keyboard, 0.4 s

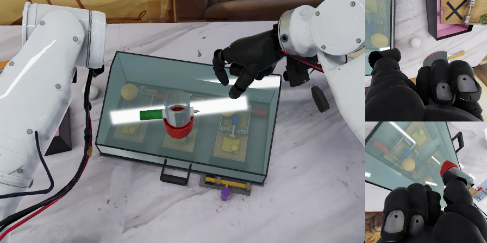R 76 529 360, -36 79 -49, 19 -45 -87, 37, tips -60 -107 191, -49 -154 203, -50 -116 104, -25 -109 113, -14 -107 107. L -231 532 428, 4 100 2, -65 1 76, 56, tips -34 104 213, -19 165 217, -23 116 122, -2 109 119, 11 106 111. Camera 698, -3 88 48, 100 4 0

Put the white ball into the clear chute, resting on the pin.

R> a1 z3 L> a20 f39 w19 k1 q6 j2 z3
